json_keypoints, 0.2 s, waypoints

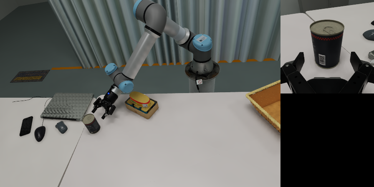R 729 -295 68, 97 2 -24, 2 -100 0, 89. Camera 1020 538 954, -44 -56 -70, -63 75 -20
{"arm": {"points": [612.8, -297.4, 96.9, 728.3, -241.1, 68.1, 730.1, -349.7, 67.7]}}

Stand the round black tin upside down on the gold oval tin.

{"arm": {"points": [653.0, -295.4, 86.9, 768.5, -239.2, 57.8, 770.2, -347.7, 57.4]}}
